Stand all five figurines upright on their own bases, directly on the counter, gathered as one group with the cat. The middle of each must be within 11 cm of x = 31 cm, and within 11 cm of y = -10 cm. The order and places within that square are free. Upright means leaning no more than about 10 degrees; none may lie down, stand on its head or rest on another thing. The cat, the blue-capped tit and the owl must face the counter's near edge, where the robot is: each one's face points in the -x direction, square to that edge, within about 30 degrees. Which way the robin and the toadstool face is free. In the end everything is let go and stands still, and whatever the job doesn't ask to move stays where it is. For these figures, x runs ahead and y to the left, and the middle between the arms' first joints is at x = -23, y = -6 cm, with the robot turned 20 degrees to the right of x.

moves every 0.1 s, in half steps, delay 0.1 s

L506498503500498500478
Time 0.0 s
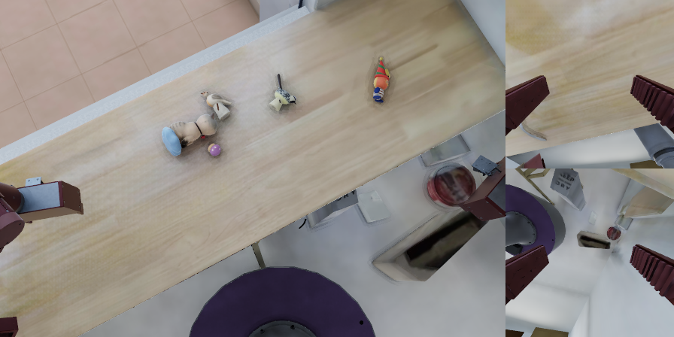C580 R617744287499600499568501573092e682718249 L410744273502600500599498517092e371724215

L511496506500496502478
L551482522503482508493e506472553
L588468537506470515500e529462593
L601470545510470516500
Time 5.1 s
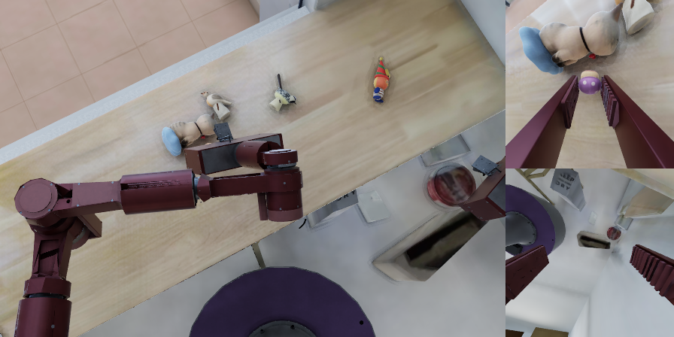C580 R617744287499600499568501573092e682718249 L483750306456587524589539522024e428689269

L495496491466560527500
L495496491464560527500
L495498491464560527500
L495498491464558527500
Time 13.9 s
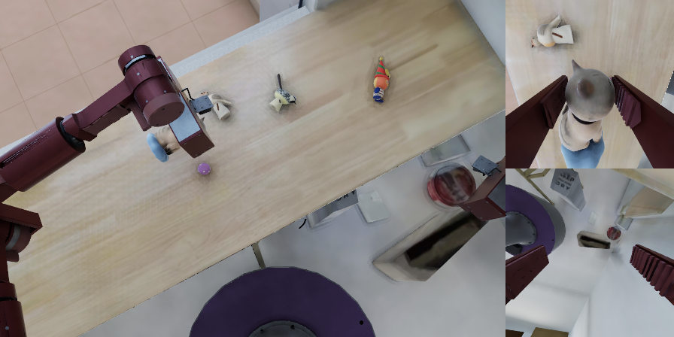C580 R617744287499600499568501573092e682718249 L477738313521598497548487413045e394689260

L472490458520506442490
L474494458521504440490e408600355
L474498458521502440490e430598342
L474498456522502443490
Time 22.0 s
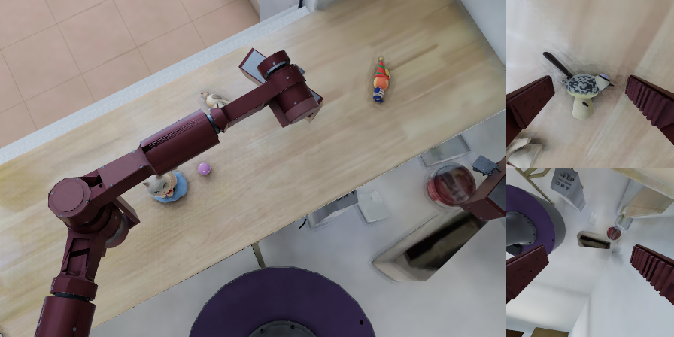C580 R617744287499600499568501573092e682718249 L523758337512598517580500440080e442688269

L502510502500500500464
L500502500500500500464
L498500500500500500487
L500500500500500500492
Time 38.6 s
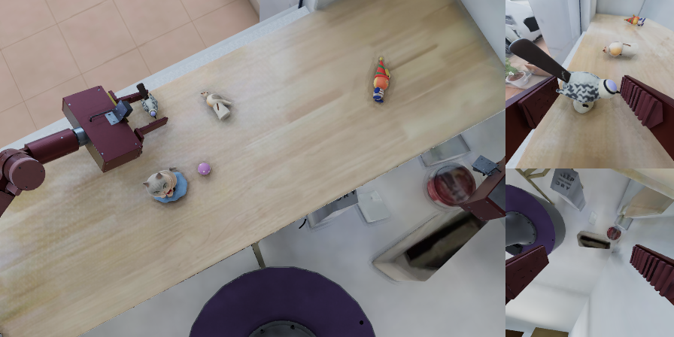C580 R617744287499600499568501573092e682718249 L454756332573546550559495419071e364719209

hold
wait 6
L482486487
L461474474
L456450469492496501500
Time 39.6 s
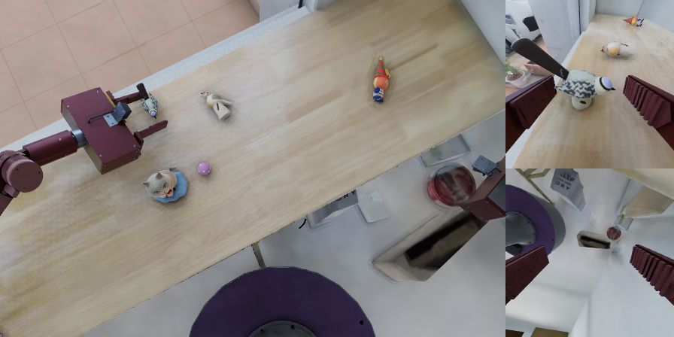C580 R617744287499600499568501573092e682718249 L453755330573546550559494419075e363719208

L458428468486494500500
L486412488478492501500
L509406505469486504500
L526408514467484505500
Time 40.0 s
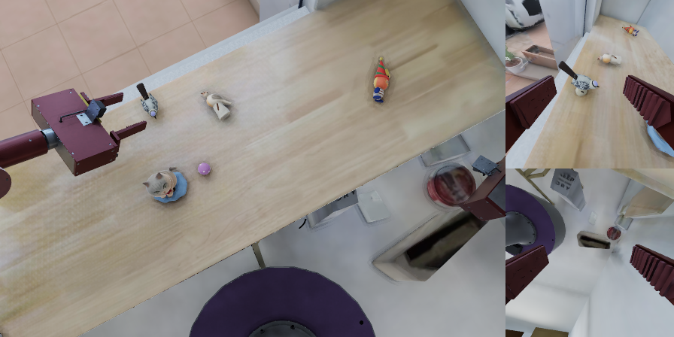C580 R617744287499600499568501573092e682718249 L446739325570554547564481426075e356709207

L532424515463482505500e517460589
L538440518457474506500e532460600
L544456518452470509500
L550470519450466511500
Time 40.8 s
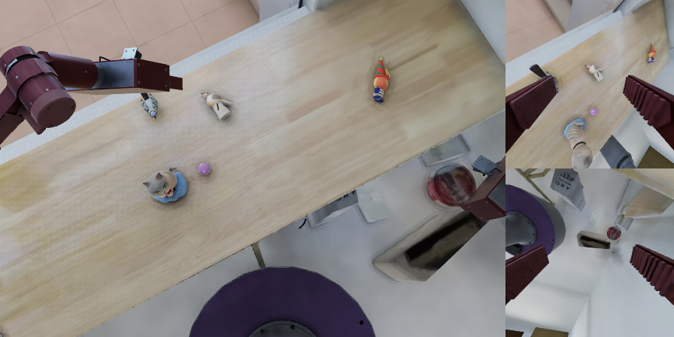C580 R617744287499600499568501573092e682718249 L463723331544586524590457489075e373687248

L556514520456450524500
L556538520460448525500
L558558518466446527500e644480555
L549570513474458527500e630500537
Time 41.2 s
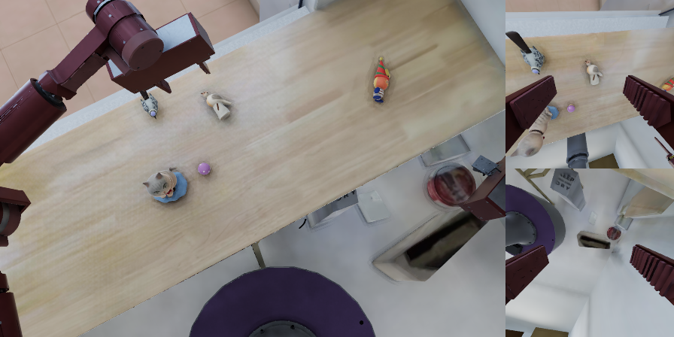C580 R617744287499600499568501573092e682718249 L475729336519598504588481543075e401675267

L539576510481468521500
L523560505488480512500
L514542498495492505500
L504520499
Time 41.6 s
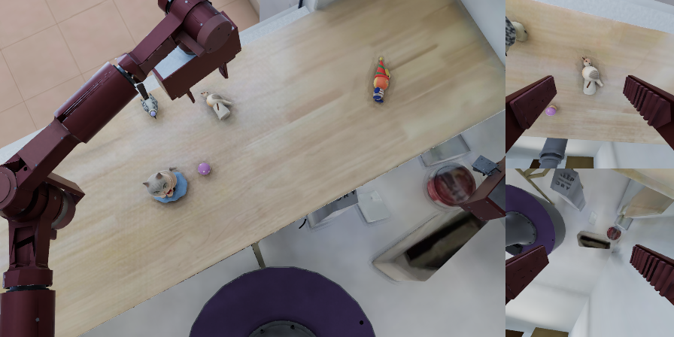C580 R617744287499600499568501573092e682718249 L482743337506600493578499562075e422676272

L500504500
hold
hold
L502514498500500500484
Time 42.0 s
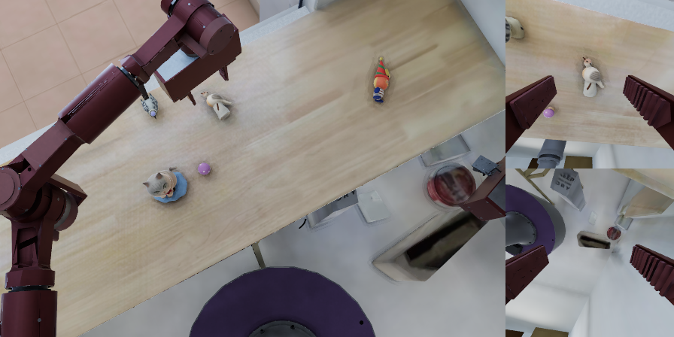C580 R617744287499600499568501573092e682718249 L482744337506600493578500563075e422677272

L504526499500500500484
L506542499500500500494
L507552497
L505552497
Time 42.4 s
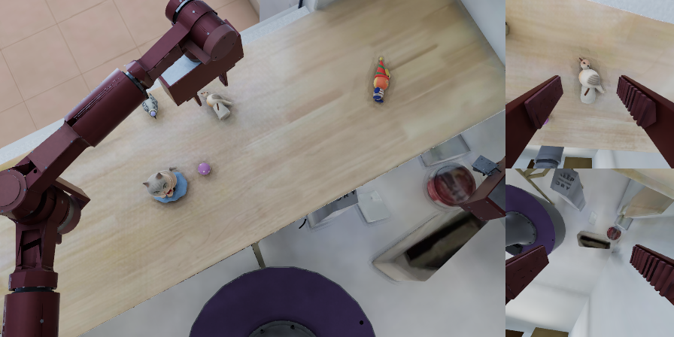C580 R617744287499600499568501573092e682718249 L483751337506600493578500563060e423680271

L503546496
L503532496
L502522498
L500512500500502500464
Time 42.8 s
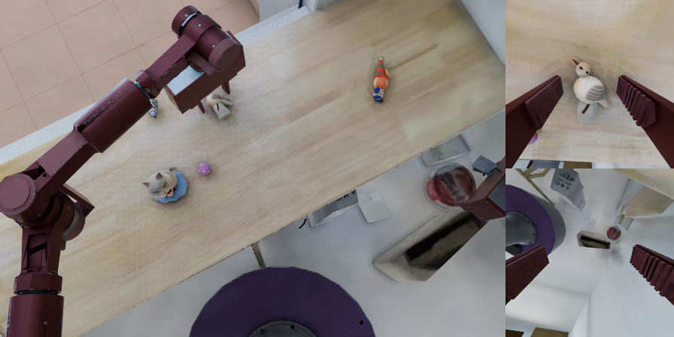C580 R617744287499600499568501573092e682718249 L484759336506600493577500563060e424684270

L500504498500502500464
L500500500500500500487
L500500500500500500492
L500500500500500500492
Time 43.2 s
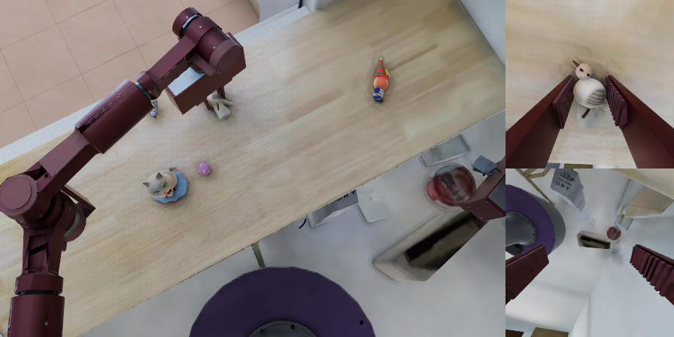C580 R617744287499600499568501573092e682718249 L484760336506600493578500563032e424685270

L500500500500500500493
hold
hold
hold
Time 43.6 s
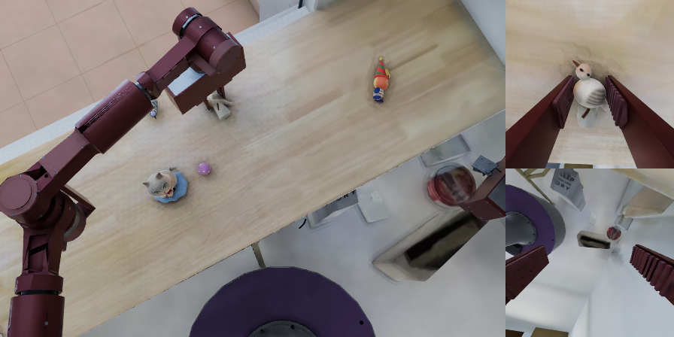C580 R617744287499600499568501573092e682718249 L484760336506600493578500563032e423685270

hold
L500472500
L500444500
L486420488511522481490
L473408476523546465490
L462428470532550462490
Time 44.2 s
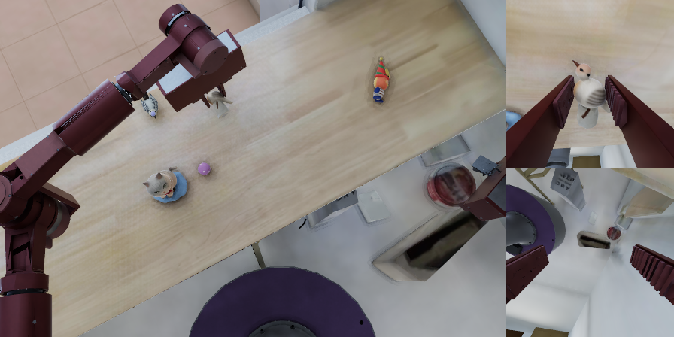C580 R617744287499600499568501573092e682718249 L484748334515599498585489551032e413683268

L458452470536550461490
L458472466540550463490
L459486464543548468490
L458494466547546470490e409578390
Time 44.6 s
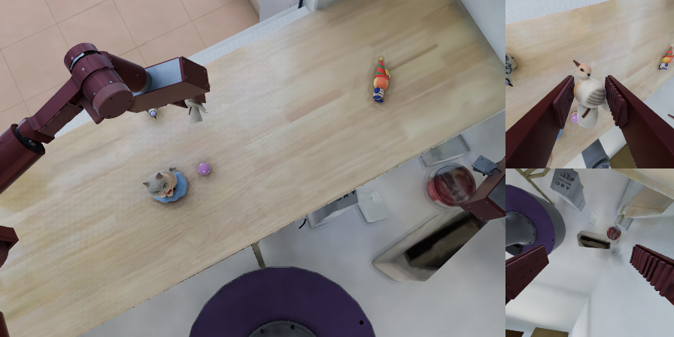C580 R617744287499600499568501573092e682718249 L475737328544589514589455505032e383693253

L458498466551542471490e422578382
L463504464550536473490
L462506466550532475490
L466506471550526479490
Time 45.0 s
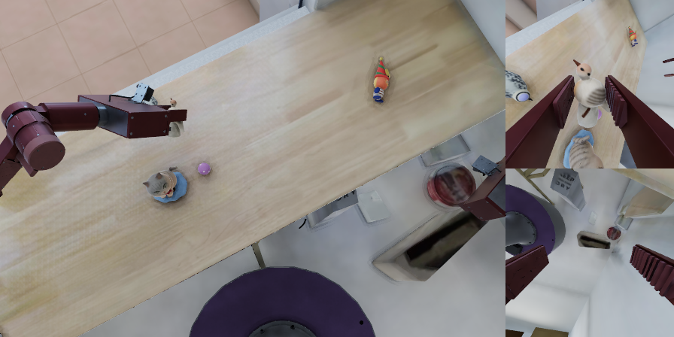C580 R617744287499600499568501573092e682718249 L468736321568568527572445457032e367708228

L470506471547522483490
L472508472547520485490
L473510474545516484490
L475512474542512486490
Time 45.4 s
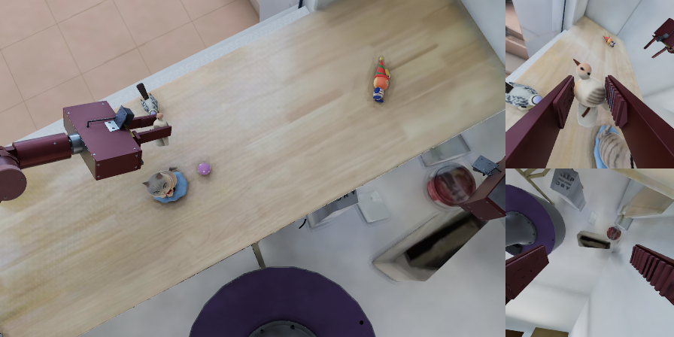C580 R617744287499600499568501573092e682718249 L462736315582546535554461425032e362718207

L475514476542510486490
L477520476542508488490
L481524475540506488490
L483532479534504489490e552556451
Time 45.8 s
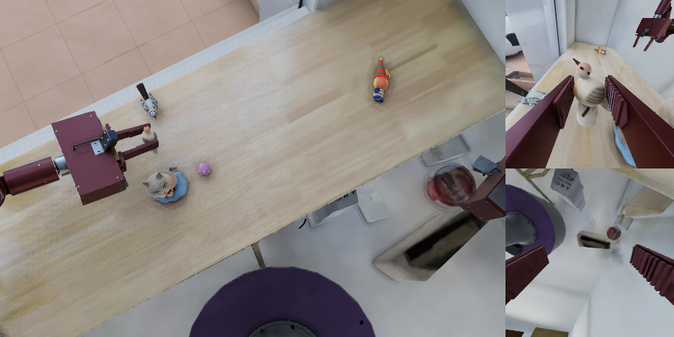C580 R617744287499600499568501573092e682718249 L456739311588525541545486412032e366727192

L486542484525502492490e554552463
L495540491513502496490
L501540496
L500522500
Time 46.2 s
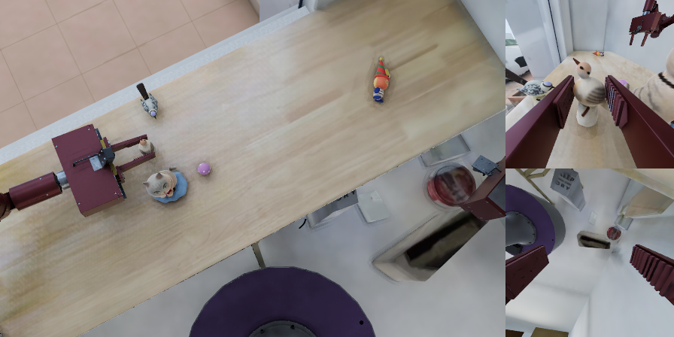C580 R617744287499600499568501573092e682718249 L454747308589514543543498410032e375736185

L502504500
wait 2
L500502500
L500504500
L500504500
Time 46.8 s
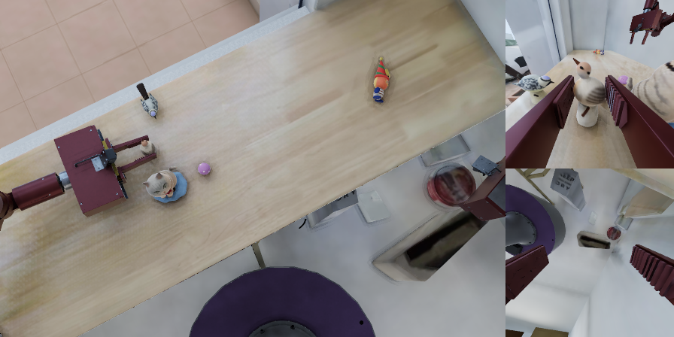C580 R617744287499600499568501573092e682718249 L454749308589514542543498410032e376737185

L500504500
L500506500
L500506498
L500504498
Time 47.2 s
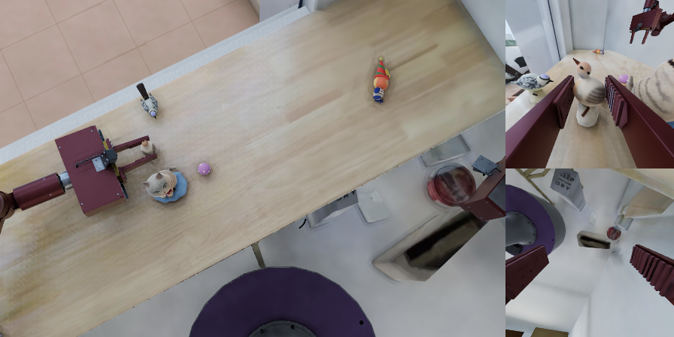C580 R617744287499600499568501573092e682718249 L454750308589514542543498410032e376737185

L500504500
hold
L500504500
L500506500
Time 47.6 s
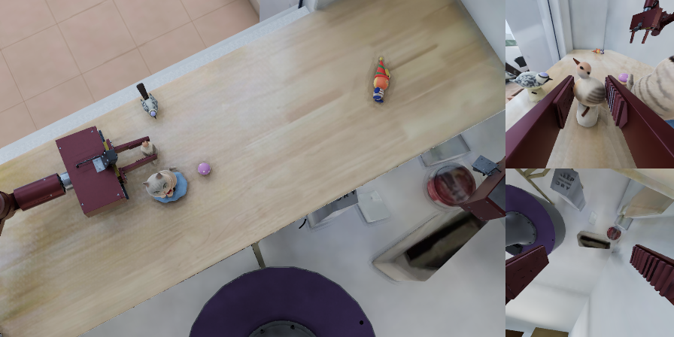C580 R617744287499600499568501573092e682718249 L454750308589514542543498410032e376737185

L500504500
L500500500
hold
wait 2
L500500500500500500524
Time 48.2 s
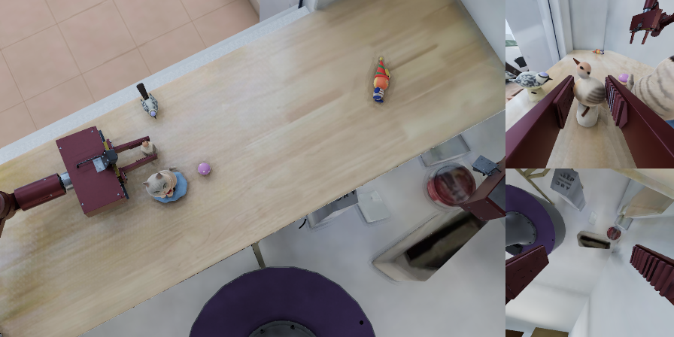C580 R617744287499600499568501573092e682718249 L454750308590513542543498410032e377737185

L500500500500500500524
L500500500500500500508
hold
hold
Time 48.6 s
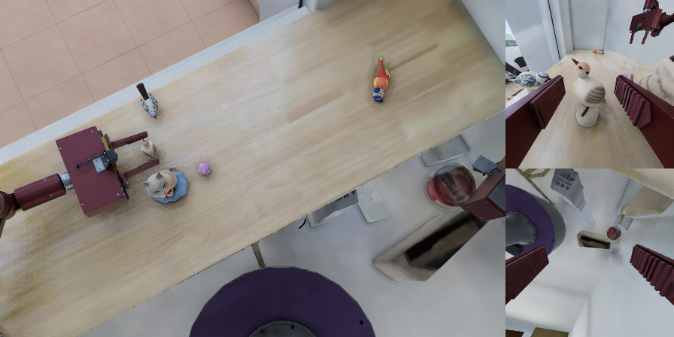C580 R617744287499600499568501573092e682718249 L454750308590513542543498410055e376737185

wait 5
R483500520506512499479 L475496488
R466498542514524498479 L449490476
R442496566523538497493 L455458475500502502500
R427496586529550496500 L471426478499504506500
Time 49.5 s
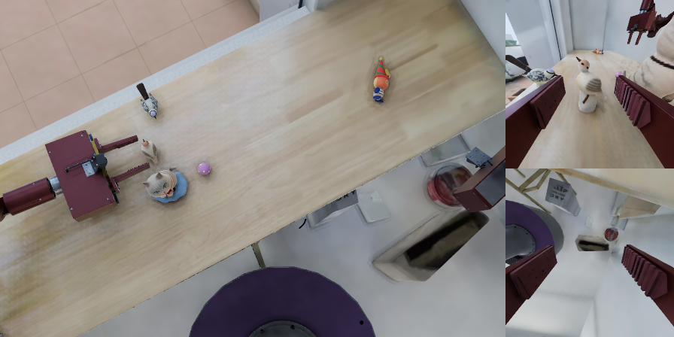C580 R614745291501600504575497567073e679719252 L449750306590513542543498410055e375736183

R418494595534550501500 L515406494501506508500
R415492597536550505500e398532550 L553396512501506510500e479478546
R418492595535552507500e392536537 L584410522502510512500e495486574
R416494593535550511500 L601430527502512514500
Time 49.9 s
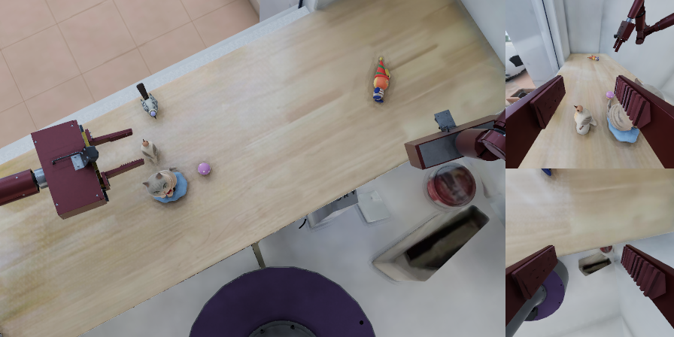C580 R595743314508595531596484524071e657725266 L453729305591520538538499408055e368729188

R421496586533544513500 L613454528502512516500
R428494581533542513500e404532506 L621472530501514518500
R437496572529536512500e406536491 L625488530501516518500
R441500558524530514500 L625496532502516516500e566494615
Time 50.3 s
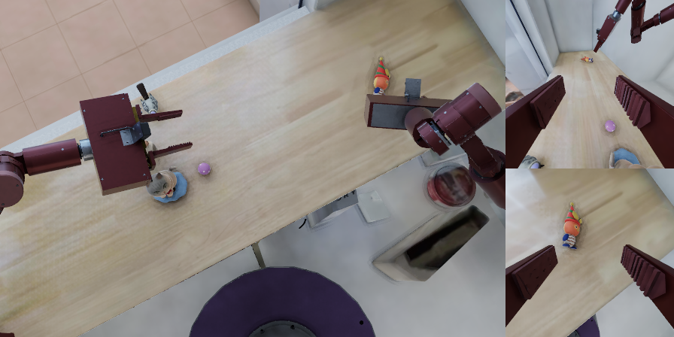C580 R579742333513585550599492487071e638730270 L478721311591531528529503404055e372726211

R468508542515516508500 L625508530500516516500e579496608
R488518527506506503500e469528473 L627514528502516516500
R496514514e466530467 L607526526500514512500
R496506499 L588538521501510510500
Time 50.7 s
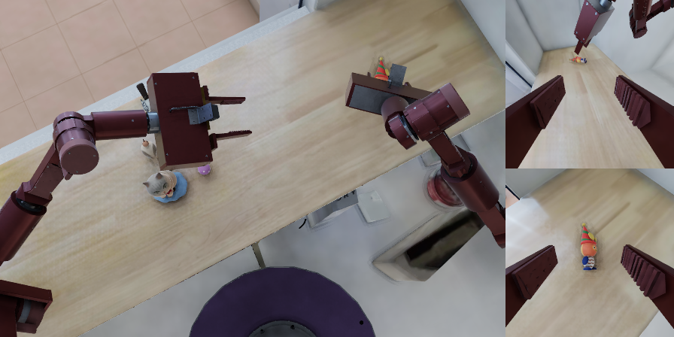C580 R573744341516581556597499474071e628735267 L505724317589541518517506402055e387724233

L561530515501506508500
Re479516479 L539522508499506504500
Re479516479 L518510505
L506502501
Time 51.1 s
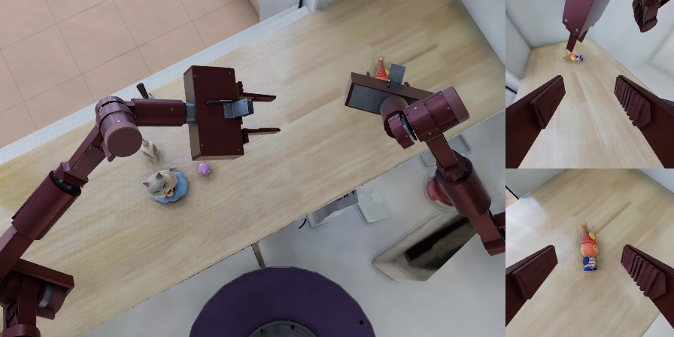C580 R573744341515581556597500474071e625738264 L516731320588546514512506401055e396723241

hold
hold
hold
hold
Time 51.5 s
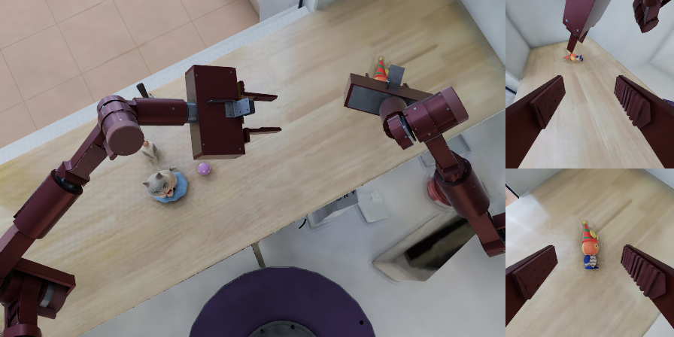C580 R573744341515581556597500474071e624738264 L517731320588546514512506401055e396723241

hold
hold
hold
hold
R503512507500500500486
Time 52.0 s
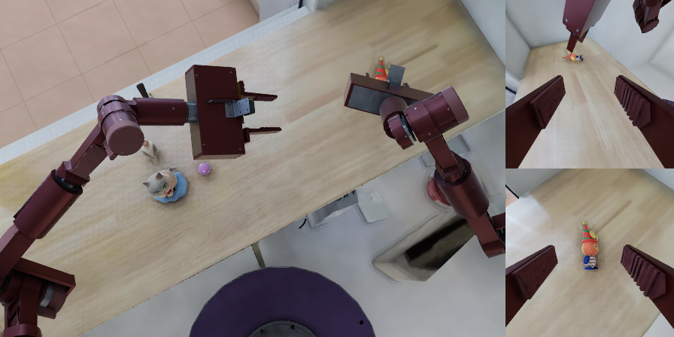C580 R573744341515581556597500474071e624738263 L517731320588546514512506401055e396723241

R504524513500500500486
R507538521500500500495
R510550530e493522467
R510546528e487524466
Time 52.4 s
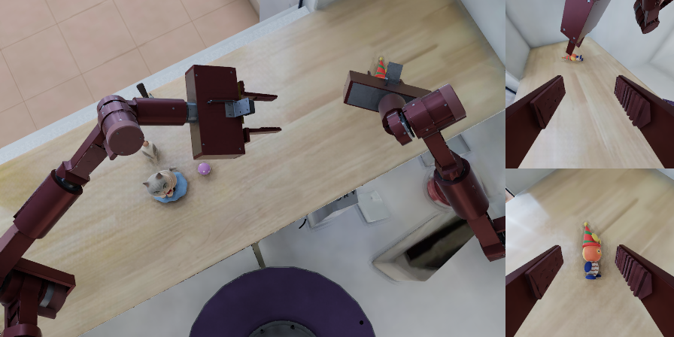C580 R574750345515581557597500474058e625740261 L517731320588546514512506401055e396723241

R507542523
R505530519
R504520513
R501510506500500500465e492508489
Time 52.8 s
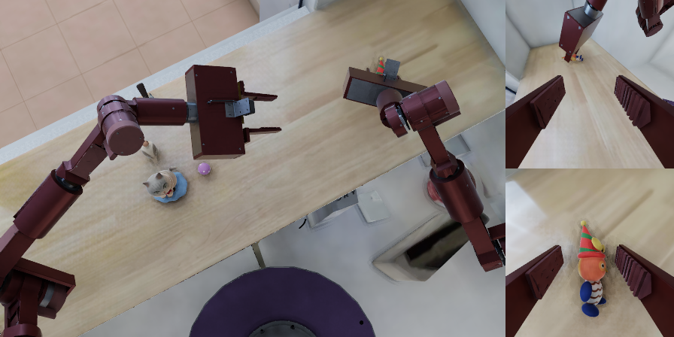C580 R575757350515581557597500474057e624743257 L517731320588546514512506401055e396723241

R502504500500500500465e490508488
R500502498500500500487
R500500500500500500491
R500500500500500500491
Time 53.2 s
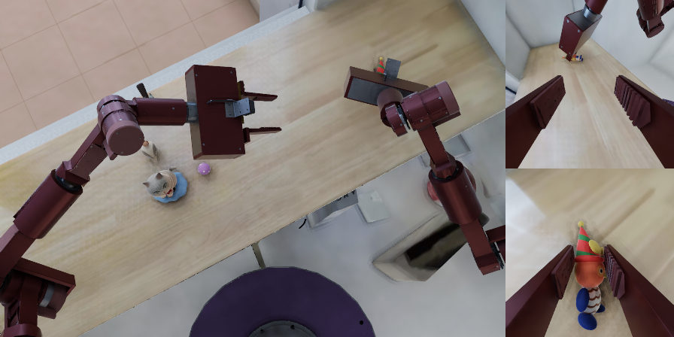C580 R576758350515581557597500474031e623743256 L517731320588546514512506401055e396723241

R500500500500500500491
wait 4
R500474500
R498446500
R478456483490470499490
R458474466482442497490
R453488459484434500490e508500497
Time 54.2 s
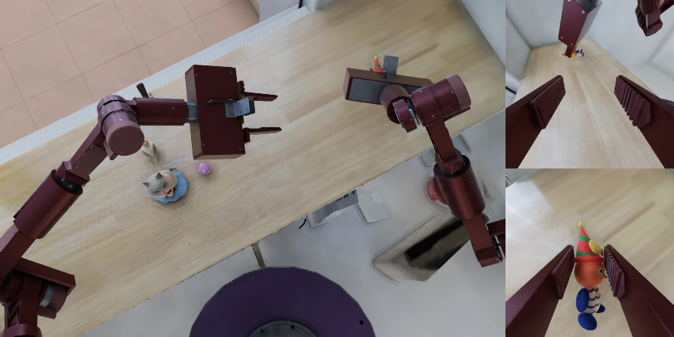C580 R571752347507584554600498491031e623741259 L517731320588546514512506401055e396723241

R450494456486430500490e505504491
R448498454488428502490
R448498454492426503490
R452498455499428506490
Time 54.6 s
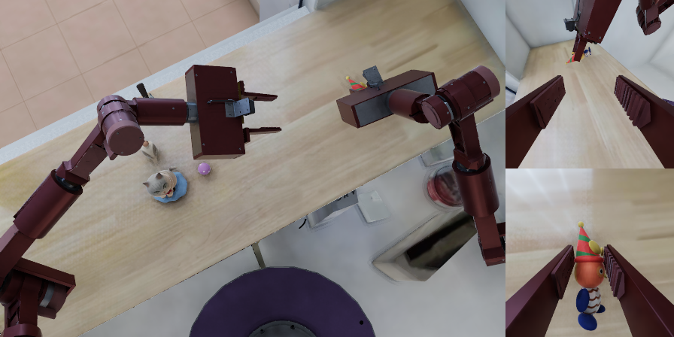C580 R560750338480589541589499545031e626741259 L517731320588546514512506401055e396723241

R450498454501428510490
R450498454505428511490e512508486
R450496456510430514490e509508483
R459512462508444513490
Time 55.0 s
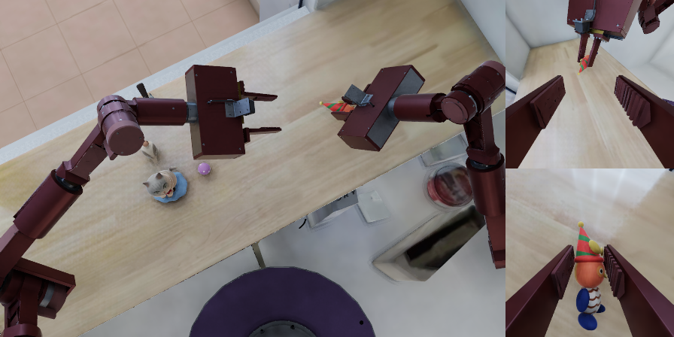C580 R549748328455585525550501587031e631742257 L517731320588546514512506401055e396723241

R468524469508456513490
R484534484505478507490
R498540498
R502524500
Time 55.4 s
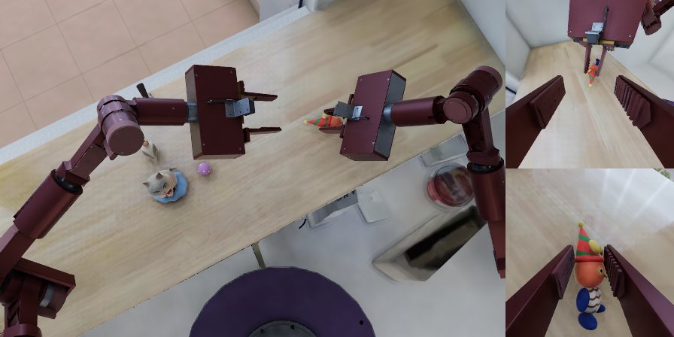C580 R543753323443580516526499597031e633744252 L517731320588546514512506401055e396723241

R502506498
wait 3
R500502500
R500504500
R500504500
R500506500
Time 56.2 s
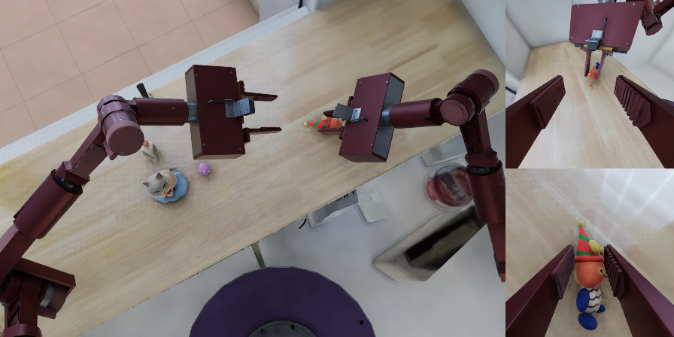C580 R543756323443581516526500596031e634745251 L517731320588546514512506401055e396723241

R500506500
R500506500
R500504500
R500504500
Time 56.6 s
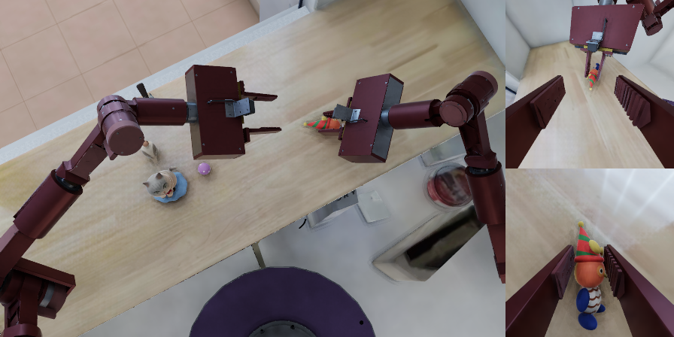C580 R543757323443580516526499597031e634745250 L517731320588546514512506401055e396723241

R500506500
R500506500e489506492
R500506500e489506492
R498504500
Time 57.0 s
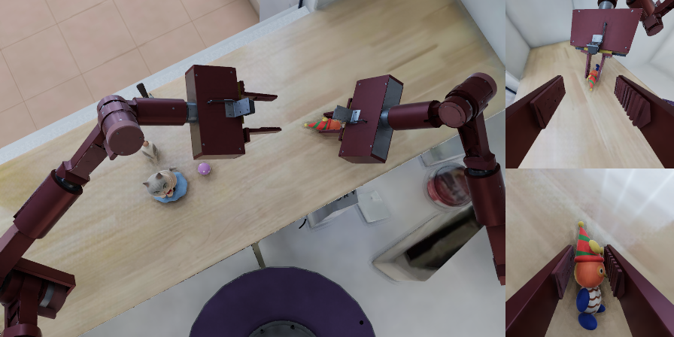C580 R544758323443581516526499597031e634745249 L517731320588546514512506401055e396723241

R500500500
hold
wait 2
R500500500500500500524
R500500500500500500524
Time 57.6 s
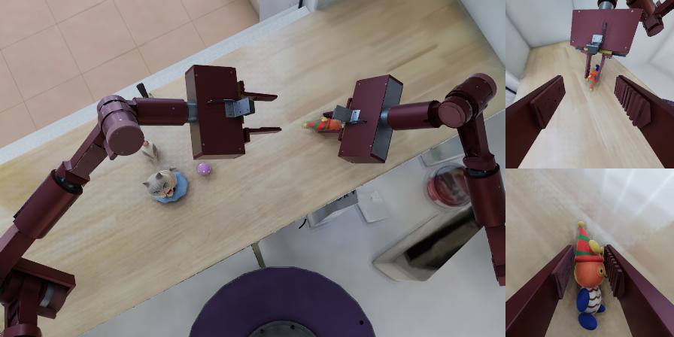C580 R543758323443581516526499597039e633746249 L517731320588546514512506401055e396723241

R500500500500500500508
hold
hold
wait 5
R515478496 L516510504499508510516
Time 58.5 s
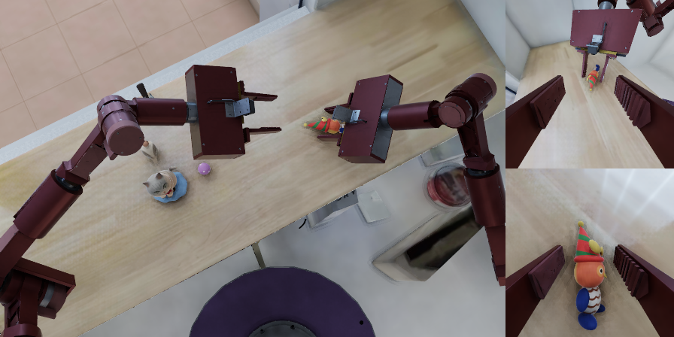C580 R544758323443581516526499596054e633746249 L517731320588546514512506401055e396723241

R529456492 L533522509499518518516
R553438483497500492500 L554534516498532526500
R574428474496500483500 L572544520495540534500
R579446471494500471500 L566536520496534528500
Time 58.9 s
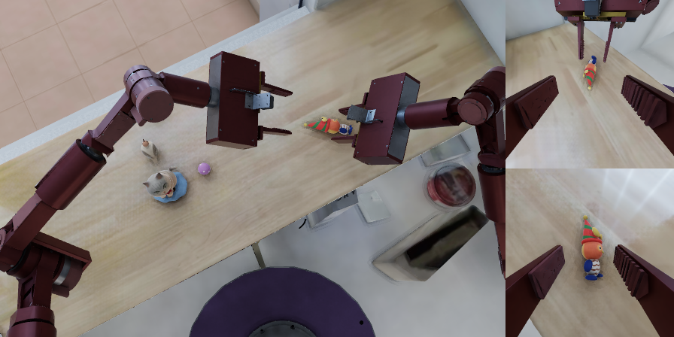C580 R552749319447584514526500597054e636743253 L525738323580560498493505400071e409713254

R578468467490500460500 L555526514497530522500
R558478476492500469500 L540524504498518514500
R537484485497500481500 L529522498499506506500
R517492492497500492500 L517512496
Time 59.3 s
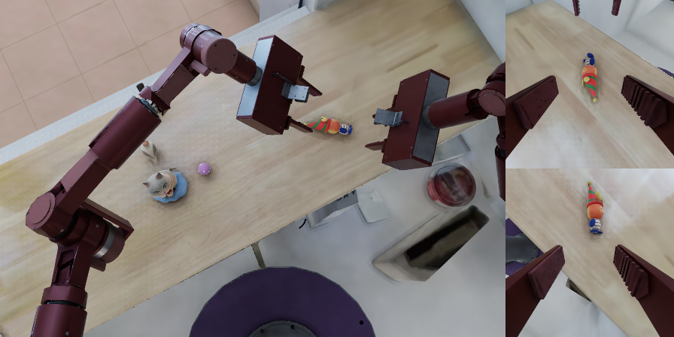C580 R566742313467594509526500597054e638736264 L537744324569570483475501403071e430700265

R504498499 L504502501
hold
hold
hold
L508512497500500500487
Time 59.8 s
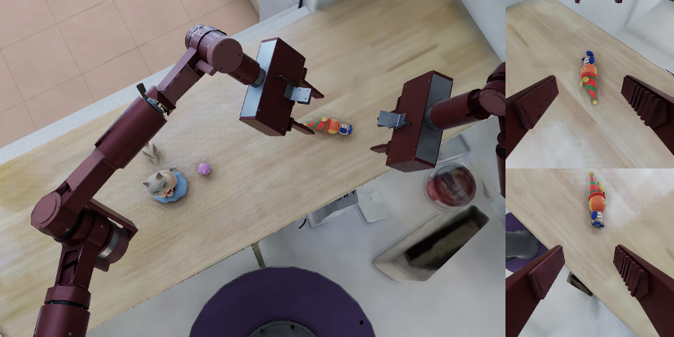C580 R568741313469595508526500597054e638735265 L537745324568571482474500403071e431700265

L515522496500500500487
L525534496500500500495
L533546493
L536542491
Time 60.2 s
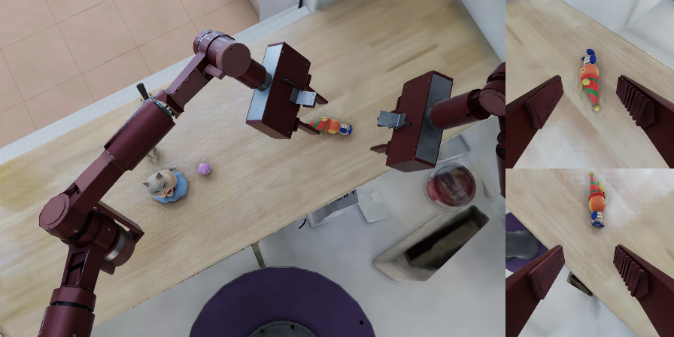C580 R568741313469595508526500597054e638735265 L540749324568571482474500403059e434701265

L534534491
L525524492
L517516494e508492503
L508508497500500500464e501490504
